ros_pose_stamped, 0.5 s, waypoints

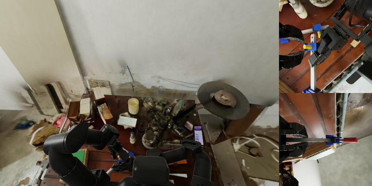R 201 237 85, -10 91 -39, 35 40 85, 12. L 267 203 160, -1 -5 -100, -74 68 -3, 27. Camera -92 34 1226, 68 4 -74, 7 -100 1
right_pose: {position: {x: 0.2006, y: 0.2367, z: 0.0854}, orientation: {x: -0.120, y: -0.826, z: -0.532, w: 0.141}}
right_gripper: {position: 0.0121}
left_pose: {position: {x: 0.2672, y: 0.2033, z: 0.1599}, orientation: {x: 0.402, y: -0.915, z: 0.022, w: 0.014}}
left_gripper: {position: 0.0268}

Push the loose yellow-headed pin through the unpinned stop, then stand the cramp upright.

right_pose: {position: {x: 0.2006, y: 0.2367, z: 0.0854}, orientation: {x: -0.120, y: -0.826, z: -0.533, w: 0.141}}
right_gripper: {position: 0.0000}
left_pose: {position: {x: 0.3362, y: 0.2736, z: 0.2400}, orientation: {x: 0.410, y: -0.910, z: 0.054, w: 0.017}}
left_gripper: {position: 0.0283}
